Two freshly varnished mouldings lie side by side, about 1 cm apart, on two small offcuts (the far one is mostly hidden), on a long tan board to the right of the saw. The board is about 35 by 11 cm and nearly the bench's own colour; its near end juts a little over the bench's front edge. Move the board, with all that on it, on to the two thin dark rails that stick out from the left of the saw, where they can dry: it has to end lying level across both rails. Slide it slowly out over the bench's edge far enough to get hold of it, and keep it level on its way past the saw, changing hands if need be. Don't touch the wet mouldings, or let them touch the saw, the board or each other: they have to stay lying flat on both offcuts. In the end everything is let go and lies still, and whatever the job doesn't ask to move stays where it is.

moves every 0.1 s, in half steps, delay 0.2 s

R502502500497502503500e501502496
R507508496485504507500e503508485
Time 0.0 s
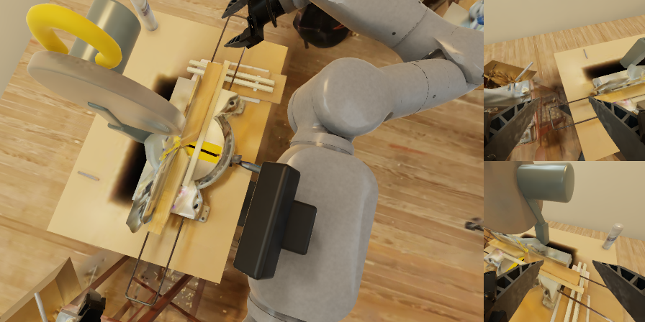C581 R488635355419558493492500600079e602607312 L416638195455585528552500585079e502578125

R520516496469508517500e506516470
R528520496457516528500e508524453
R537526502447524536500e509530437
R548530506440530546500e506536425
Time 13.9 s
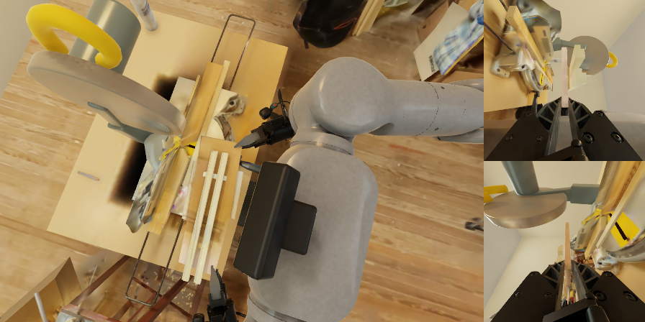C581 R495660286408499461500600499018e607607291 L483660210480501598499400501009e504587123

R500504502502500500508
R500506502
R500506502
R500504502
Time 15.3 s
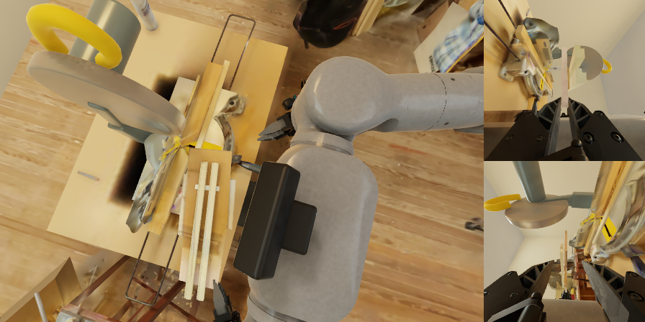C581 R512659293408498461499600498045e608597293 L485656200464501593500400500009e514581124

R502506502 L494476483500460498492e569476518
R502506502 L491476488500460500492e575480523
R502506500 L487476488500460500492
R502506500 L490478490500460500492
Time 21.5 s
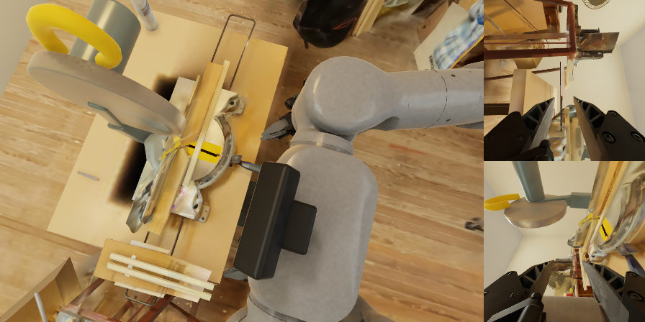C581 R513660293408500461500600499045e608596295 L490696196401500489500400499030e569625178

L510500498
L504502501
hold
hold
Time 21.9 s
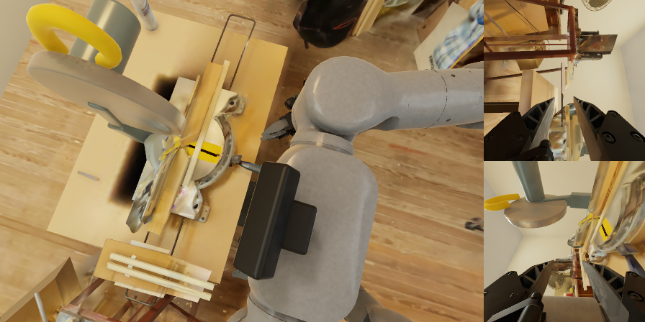C581 R513660293408500461500600499045e608596295 L492696195401500488500400500030e570623181

hold
hold
hold
hold
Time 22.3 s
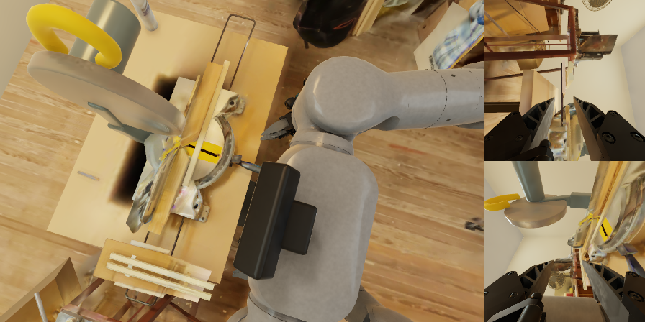C581 R513660293408500461500600499045e608596295 L492696196401501488500400500030e570623181

hold
hold
hold
hold
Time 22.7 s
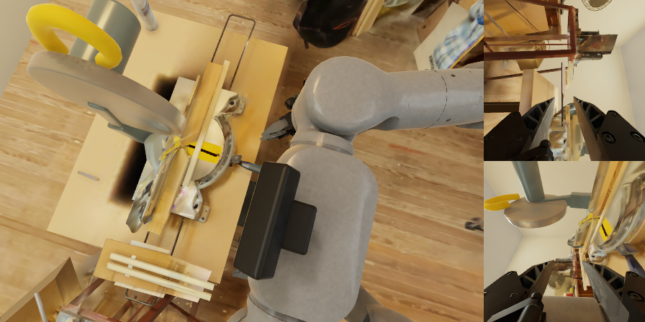C581 R513660293408500461500600499045e608596295 L492696196401501488500400500030e570623181

hold
hold
hold
hold
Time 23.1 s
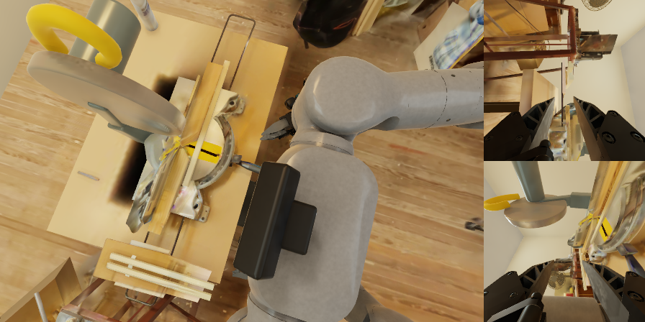C581 R513660293408500461500600499045e608596295 L492696196401501488500400500030e570623181

done
